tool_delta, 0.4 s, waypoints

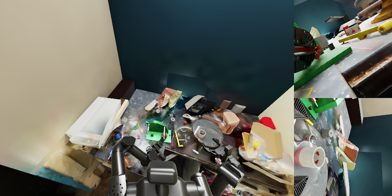R 521 986 456, -35 26 90, 93 0 37, 105. L 179 1147 563, 58 26 77, -50 86 8, 10. Camera 1192, 0 71 70, 100 0 0

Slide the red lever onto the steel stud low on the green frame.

L497500505500500500490
